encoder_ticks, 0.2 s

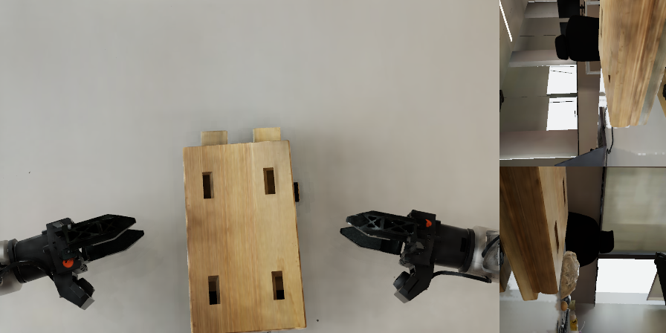R joints -28 -54 39 39 -94 -66 -74, 259 -127 104, 24 97 -1, -1 2 100, 65. L joints -33 55 -45 44 94 -65 80, 266 133 103, 26 -97 -1, -1 1 -100, 65. Camera 91 0 948, 28 -1 -96, -4 -100 0
1724,1432,2489,2494,982,1295,1204,65,1678,2668,1535,2548,3119,1313,2956,65

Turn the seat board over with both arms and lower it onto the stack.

1721,1432,2491,2499,982,1294,1195,66,1675,2669,1534,2552,3116,1313,2963,66
